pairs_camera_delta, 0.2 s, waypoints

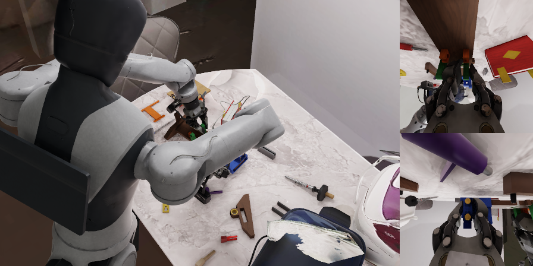R 88 133 1753, 46 20 86, -72 -48 50, 19. L 11 -18 1854, 33 74 58, 70 -61 38, 13. Camera 1398, 0 -69 -72

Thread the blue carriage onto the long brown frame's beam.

R: position x=-6 y=-4 z=+5 rotation rx=-0.1 ry=-0.1 rz=+0.0 grip=-19 | L: position x=+0 y=+0 z=+0 grip=-13
